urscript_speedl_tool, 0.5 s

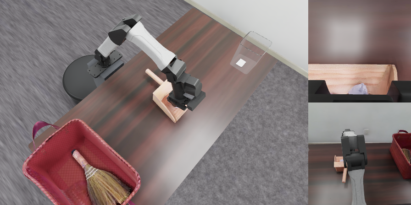R 109 925 470, 23 96 -18, -67 2 -74, 33. Camera 959, 0 89 45, 100 -1 0

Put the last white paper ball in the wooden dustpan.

speedl(in_tool([-0.018, 0.011, -0.001, -0.06, -0.08, 0.00]), a=5)
rq_move(160)
